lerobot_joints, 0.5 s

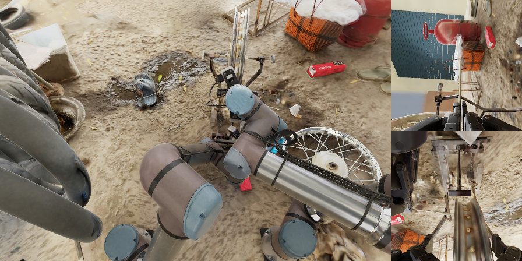R joints -36 -74 -113 -60 49 55, 511 -121 391, 71 -15 -69, 17 98 -4, 87. L joints -135 -118 -112 47 111 -93, 479 -220 338, 92 -38 -5, -6 -2 -100, 5. Camera -106 49 1092, 53 -1 -85, -1 -100 0
{"right_j1.pos": -35.7, "right_j2.pos": -74.1, "right_j3.pos": -112.6, "right_j4.pos": -60.3, "right_j5.pos": 49.0, "right_j6.pos": 54.9, "right_grip.pos": 100, "left_j1.pos": -134.6, "left_j2.pos": -118.4, "left_j3.pos": -111.5, "left_j4.pos": 46.8, "left_j5.pos": 111.4, "left_j6.pos": -92.8, "left_grip.pos": 6}

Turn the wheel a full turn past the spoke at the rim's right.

{"right_j1.pos": -36.0, "right_j2.pos": -74.3, "right_j3.pos": -112.1, "right_j4.pos": -61.3, "right_j5.pos": 49.4, "right_j6.pos": 55.0, "right_grip.pos": 100, "left_j1.pos": -134.6, "left_j2.pos": -118.4, "left_j3.pos": -111.5, "left_j4.pos": 46.8, "left_j5.pos": 111.4, "left_j6.pos": -92.8, "left_grip.pos": 0}
